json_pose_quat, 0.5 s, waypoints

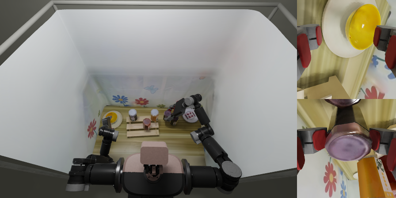R 555 -144 129, 13 44 -89, -95 31 1, 58. L 475 398 82, 52 12 -84, 82 18 54, 106. Camera -84 18 1314, 57 2 -82, 2 -100 0
{"right": {"position": [0.555, -0.144, 0.129], "rotation": [0.186, -0.570, 0.787, 0.143], "gripper": 0.058}, "left": {"position": [0.475, 0.398, 0.082], "rotation": [0.172, 0.601, 0.749, 0.220], "gripper": 0.106}}

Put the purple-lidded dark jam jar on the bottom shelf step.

{"right": {"position": [0.450, -0.106, 0.183], "rotation": [0.194, -0.532, 0.813, 0.136], "gripper": 0.009}, "left": {"rotation": [0.171, 0.601, 0.749, 0.220]}}
